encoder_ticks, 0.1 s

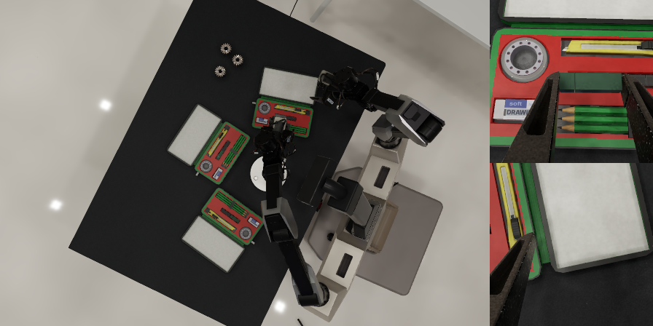R joints -18 58 -25 -12 16 -7, 288 -351 113, 68 3 -74, 3 -100 -1, 79. L joints -57 131 -114 4 -4 30, 362 -191 83, 21 -81 -55, -97 -26 0, 37. Camera 377 77 1464, 2 -5 -100, -90 -43 0
1839,2709,1769,1912,2226,1968,79,1395,3534,753,2089,2007,2390,37

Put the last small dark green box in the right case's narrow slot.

1784,2712,1768,1916,2253,1961,80,1384,3622,623,2139,2011,2394,0
